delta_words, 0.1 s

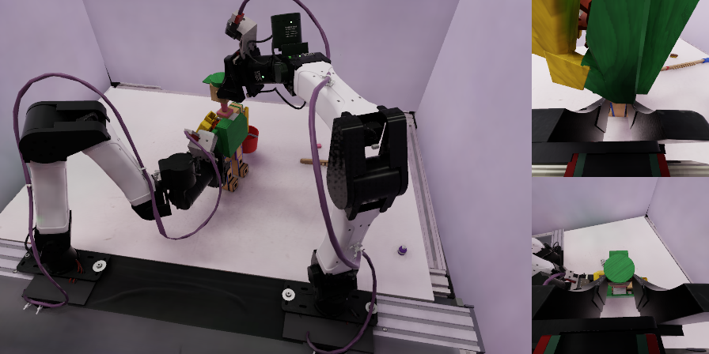R -90 415 705, -86 27 43, 43 -3 90, 47. L -115 624 677, 39 3 92, 92 0 -39, 32. Camera 727, 0 71 70, 100 0 0

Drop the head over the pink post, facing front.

R down 2 away 4 cw 1 close 14 L left 1 down 3 tipaway 0 close 12
